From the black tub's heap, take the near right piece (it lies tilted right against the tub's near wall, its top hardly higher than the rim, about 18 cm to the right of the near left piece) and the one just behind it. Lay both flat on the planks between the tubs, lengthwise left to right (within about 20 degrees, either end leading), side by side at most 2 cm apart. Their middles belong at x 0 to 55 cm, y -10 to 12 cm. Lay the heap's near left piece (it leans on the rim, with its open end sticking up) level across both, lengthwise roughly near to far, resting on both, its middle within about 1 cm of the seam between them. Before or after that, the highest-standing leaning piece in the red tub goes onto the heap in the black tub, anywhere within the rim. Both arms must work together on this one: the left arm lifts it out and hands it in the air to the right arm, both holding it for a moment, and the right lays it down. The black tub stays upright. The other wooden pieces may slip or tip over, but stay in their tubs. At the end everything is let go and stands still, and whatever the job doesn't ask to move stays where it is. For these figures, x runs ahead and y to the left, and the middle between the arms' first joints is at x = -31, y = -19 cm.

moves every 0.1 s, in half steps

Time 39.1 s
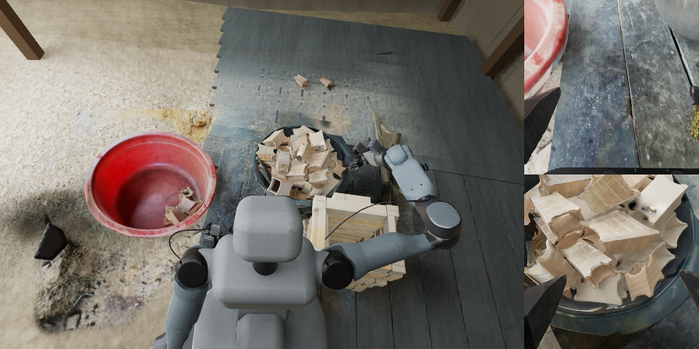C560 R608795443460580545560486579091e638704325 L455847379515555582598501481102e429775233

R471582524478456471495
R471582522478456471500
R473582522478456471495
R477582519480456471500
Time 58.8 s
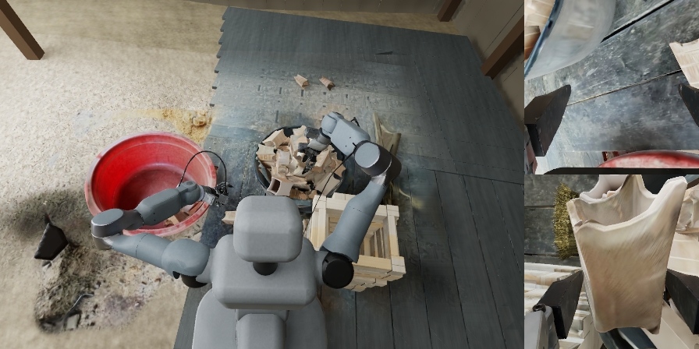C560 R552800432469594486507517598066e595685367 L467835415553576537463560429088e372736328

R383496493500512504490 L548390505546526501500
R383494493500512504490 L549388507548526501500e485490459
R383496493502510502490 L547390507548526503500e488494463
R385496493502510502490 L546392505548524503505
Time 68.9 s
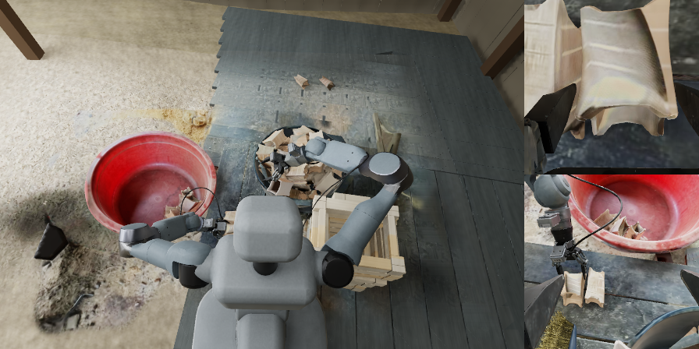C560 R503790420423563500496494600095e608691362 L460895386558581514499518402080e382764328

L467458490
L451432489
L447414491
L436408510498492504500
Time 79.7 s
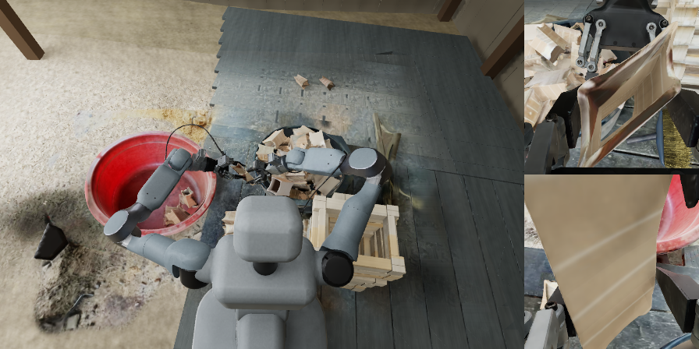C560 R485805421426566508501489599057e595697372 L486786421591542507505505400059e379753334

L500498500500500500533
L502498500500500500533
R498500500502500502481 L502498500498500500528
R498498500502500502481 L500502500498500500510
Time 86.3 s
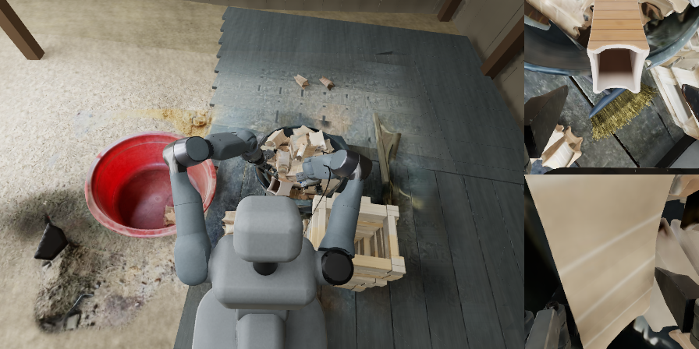C560 R588855431530595509487495599056e584707380 L518813428542591496572464440091e439689378

R500496498
hold
hold
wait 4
R500500498500502500517 L512526501502498498500
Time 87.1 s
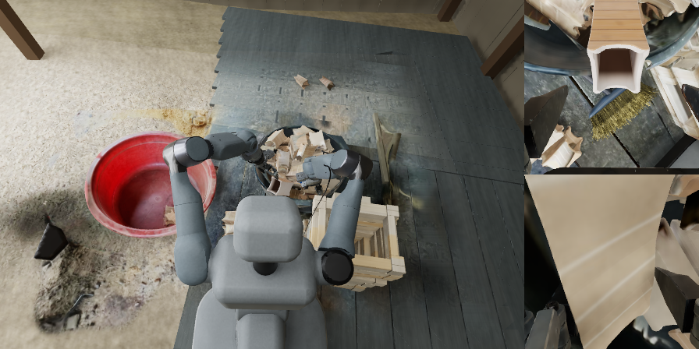C560 R588854431530595509486495599056e584707380 L518813429542591496572464440091e440690379

R500500498500502500517 L524552505504498496500
R500500500500502500514 L534576500504500496500
R498500500500500500505 L538584502506500496500
R498474500 L538580500e511576523
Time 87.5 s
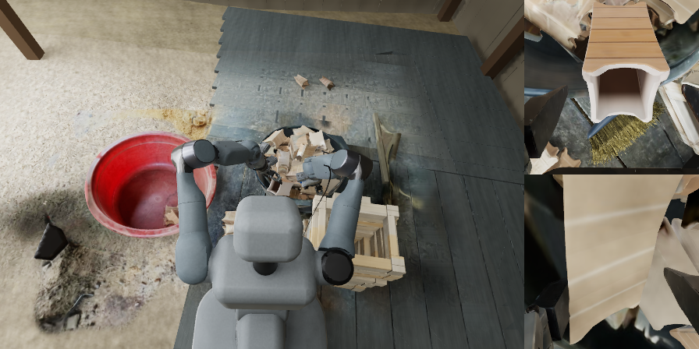C560 R588854431530595509487495599071e584707380 L524826429544590500571464440091e443698382

R498448500 L536574498e509578519
R512414503 L536554502
R528396502 L528542504
R538396506 L516520505500500500460
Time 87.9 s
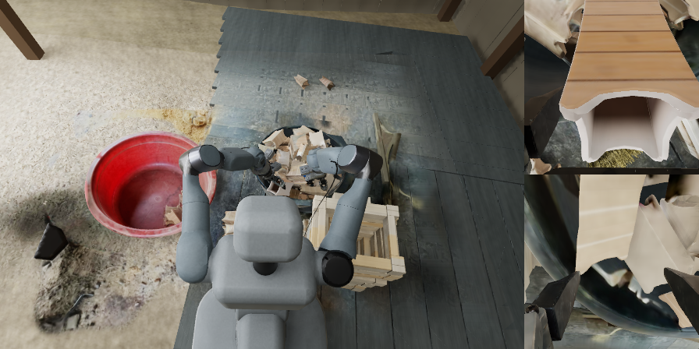C560 R591836431530595509487495599071e587693375 L530839429544590499571464440087e446710386

R542404505 L508506504500500500460e492520502
R534432500 L504498504502500500460e486516501
R524454503 L506498502502500498467
R510480497 L504496502500500498467
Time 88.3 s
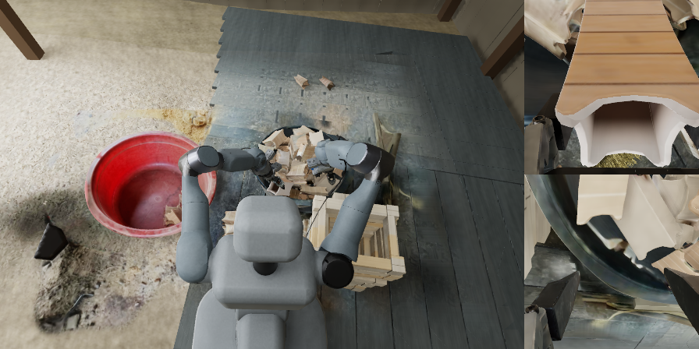C560 R597823432530595509487494599071e590684369 L530840429544590500571465439069e444713386

R504494500 L504496504500500498467
L504496504
L504496502
L504496502
L504496502
L504496504
L504496504
L504496502
L504496502
L504496502
L504496502
L504496502
L504498502
L504498502
L504498502
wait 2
L490472501
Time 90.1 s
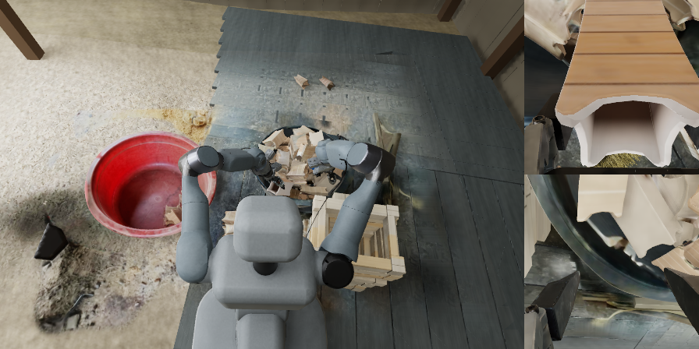C560 R598823432530595509487494599071e590683369 L530839429544590499571464440069e443712385

L476446501
L466414504
L468396500
L470384496502498500490
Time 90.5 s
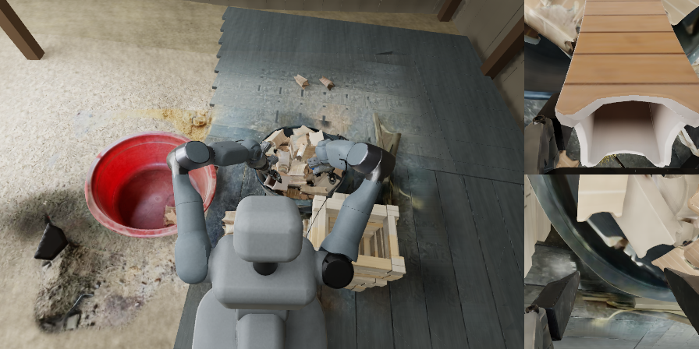C560 R598823432530595509487494599071e590683369 L524822430545589500571464440069e435700381

L465382492504498500490e444422461
L428428466516490501490e406430446
L398472444528482500490
L382522407526480500490
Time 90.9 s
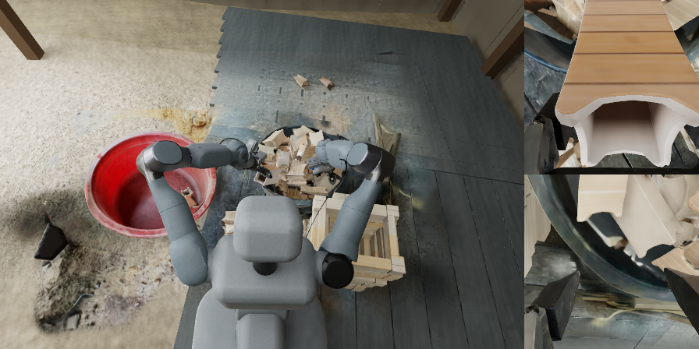C560 R598823432530595509487494599071e590683369 L508808426545587520578473443069e417689370

L390542399526478500490
L396564400528478500490
L404576402528478500490e403570454
L410592401524476499490e420596471
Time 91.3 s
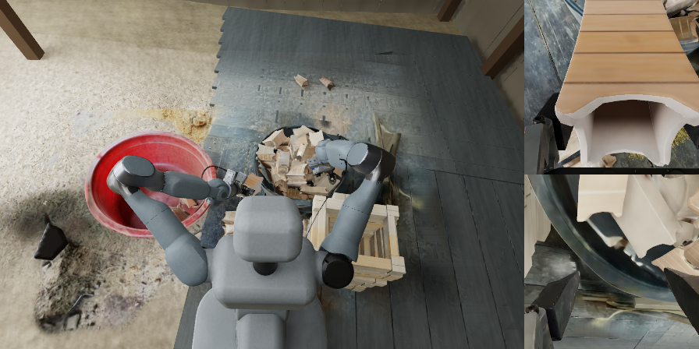C560 R598823432530595509487494599071e590683369 L487819413539578549587487452069e397697360

L418598405524476497490
L418606409526476498490
L417612413526476500490
L427628422524474501490e492688496
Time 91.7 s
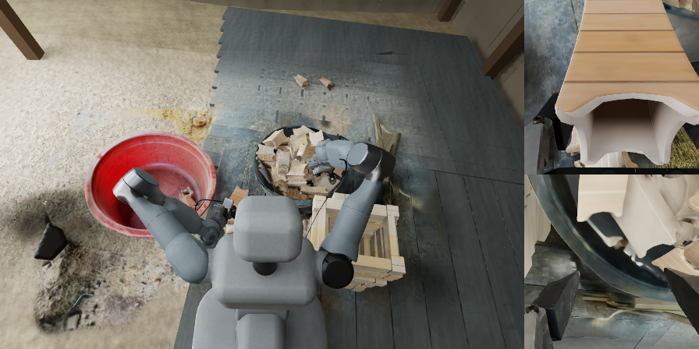C560 R598823432530595509487494599071e590683369 L473834401532563570593493464069e393717362

L438638436528474500490e496718470
L455640459526472498490
L478638475522476501490
L494598492520484501490e515642425
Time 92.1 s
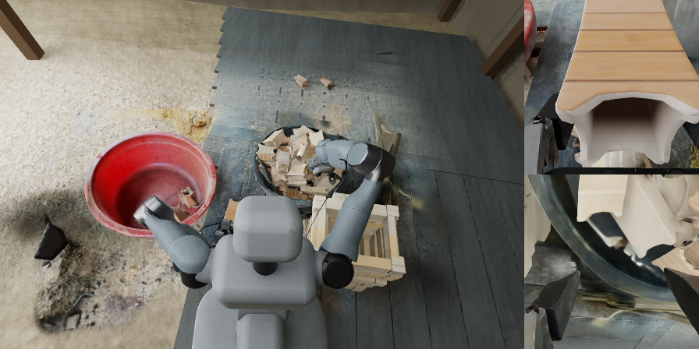C560 R598823432530595509487494599071e590683369 L467861393519545587598498480069e396760354

L486572495512486503490e503596426
L488536499506492502490
L492514498
hold
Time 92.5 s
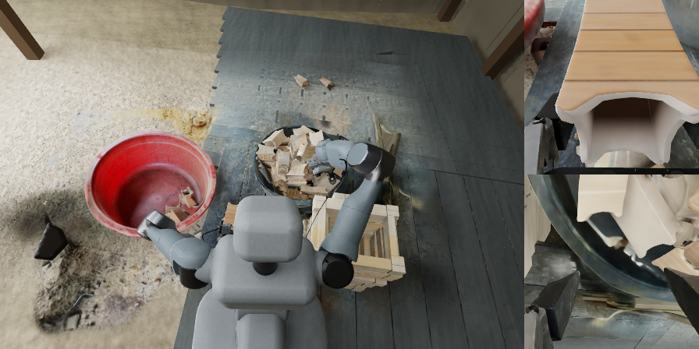C560 R598823432530595509487494599071e590683369 L465868393514541590599499485069e397770346

hold
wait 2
L498520498
L496538496498500500490
L496546498e498530462
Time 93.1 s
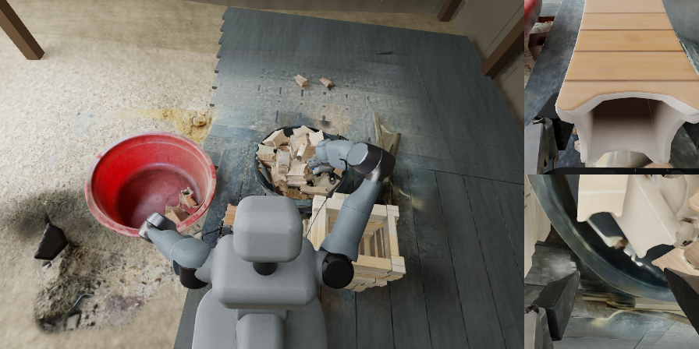C560 R598823432530595509487494599071e590683369 L465873393515542590599499484069e397773344

L496542500e497532458
L492534500
L494528500
L502514502e497514476
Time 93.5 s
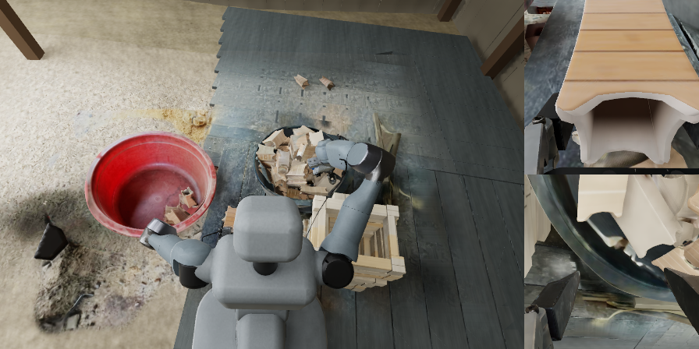C560 R598823432530595509487494599071e590683369 L464879392514542590599499484069e398777339

L502504502e493508476
L496502498
hold
hold
hold
